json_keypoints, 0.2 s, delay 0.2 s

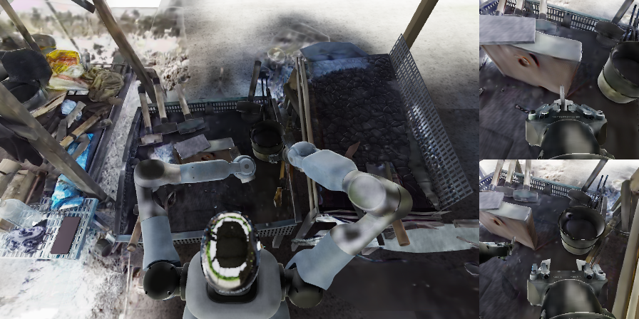R 574 -178 788, 54 22 -81, 43 -90 4, 59. L 579 14 685, 54 15 -83, 39 -92 8, 11. Camera -143 -20 1816, 56 0 -83, 1 -100 0
{"right": {"points": [509.2, -204.7, 885.4, 556.7, -142.6, 786.1, 590.6, -214.0, 789.1]}, "left": {"points": [514.2, -4.0, 784.6, 584.6, 0.2, 686.2, 572.6, 28.5, 683.6]}}

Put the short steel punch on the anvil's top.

{"right": {"points": [509.1, -204.8, 885.2, 556.5, -142.3, 785.9, 590.7, -214.6, 789.0]}, "left": {"points": [565.1, 31.6, 852.2, 634.3, 44.2, 754.5, 626.3, 62.5, 753.3]}}
